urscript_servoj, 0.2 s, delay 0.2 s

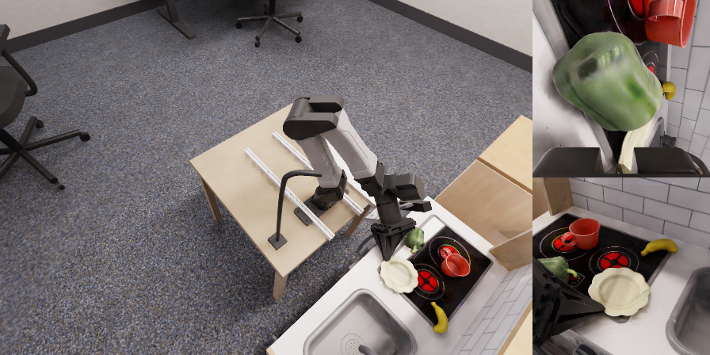R joints 31 60 13 0 41 -57, 246 -14 15, 78 -30 -56, 53 -17 83, 3. Camera 222 -416 743, -44 35 -83, 62 78 0
servoj([0.5372, 1.0466, 0.2338, -0.0078, 0.7081, -0.9863])
rq_move(243)

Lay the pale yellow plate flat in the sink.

servoj([0.3873, 0.9168, 0.4940, -0.3665, 0.6338, -1.0190])
rq_move(255)
